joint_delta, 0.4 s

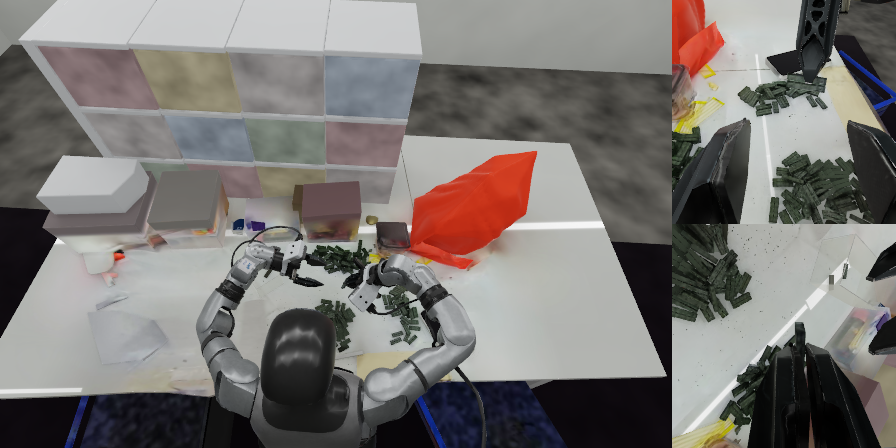R joints -81 -70 66 3 12 -37 52, 290 -59 201, 11 64 -76, 35 70 63, 4. L joints -62 47 -31 11 -42 28 -69, 307 12 209, -6 -95 -31, -100 4 8, 55. Camera -110 -48 1073, 55 3 -83, 7 -100 1

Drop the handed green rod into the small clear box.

R482526487547507443511496 L489483497504497501498501
